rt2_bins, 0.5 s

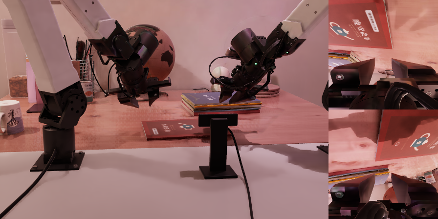R 268 -106 82, 68 29 -68, -21 96 20, 30. L 252 126 81, 69 -20 -70, 12 98 -17, 30. Camera -699 153 296, 97 -8 -24, -9 -100 0

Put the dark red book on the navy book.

0 127 128 97 128 128 128 171 128 127 97 128 128 128 171
